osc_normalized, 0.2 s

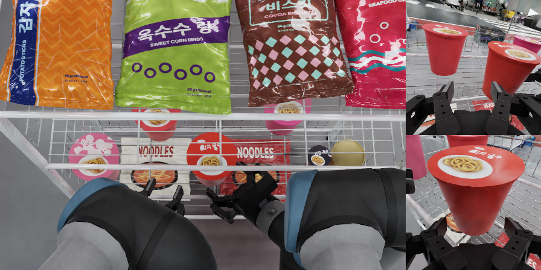R 521 31 -489, 64 57 -52, 66 -75 0, 85. L 492 164 -456, 88 -36 -30, -32 -93 19, 55. Camera 206 85 770, 32 -1 -95, -2 -100 0

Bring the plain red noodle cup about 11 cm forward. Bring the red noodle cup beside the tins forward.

[-0.015, -0.174, 0.037, 0.016, -0.027, -0.221, -1.00, 0.090, 0.063, -0.050, 0.115, 0.011, 0.036, -0.71]
